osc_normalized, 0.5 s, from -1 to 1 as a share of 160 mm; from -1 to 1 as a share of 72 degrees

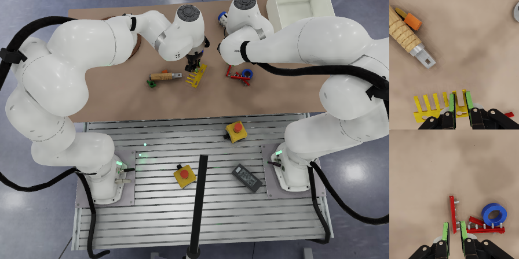R 388 -163 58, -1 0 -100, -39 -92 0, 21. L 369 -11 64, 4 -6 -100, 88 -48 6, 21. Camera -219 21 1083, 29 -1 -96, -6 -100 -1

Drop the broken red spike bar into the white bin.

[0.000, 0.000, 0.000, 0.000, 0.000, 0.000, 0.54, 0.071, 0.010, 0.397, -0.221, -0.100, -0.146, 0.99]
